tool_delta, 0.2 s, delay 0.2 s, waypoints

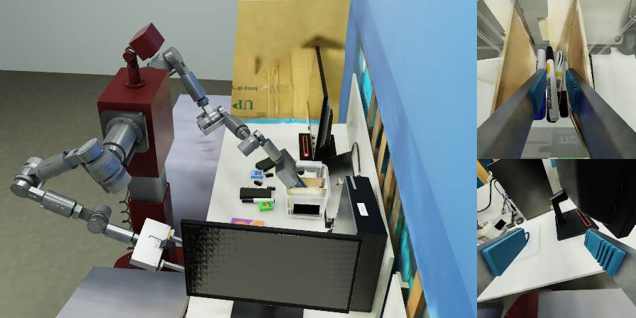R -159 1151 1136, 93 36 -9, -22 32 -92, 74. L 258 1232 1591, 60 80 -4, -7 0 -100, 24. Camera 1314, 0 56 83, 100 0 0

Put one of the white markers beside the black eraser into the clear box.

R500500500500500500500 L509500489500500500499
